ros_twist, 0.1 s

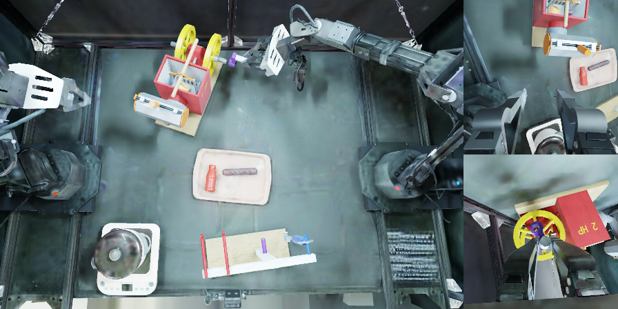R 311 -34 124, 4 70 -72, -91 32 25, 13. L 100 301 336, 12 -29 -95, -27 -93 25, 33. Camera -122 33 850, 22 -4 -97, -1 -100 4

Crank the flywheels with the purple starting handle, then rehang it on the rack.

right_twist: {linear: {x: 0.000, y: 0.000, z: 0.000}, angular: {x: 0.00, y: 0.00, z: 0.00}}
right_gripper: {position: 0.000}
left_twist: {linear: {x: 0.000, y: 0.000, z: 0.000}, angular: {x: 0.00, y: 0.00, z: 0.00}}
left_gripper: {position: 0.034}
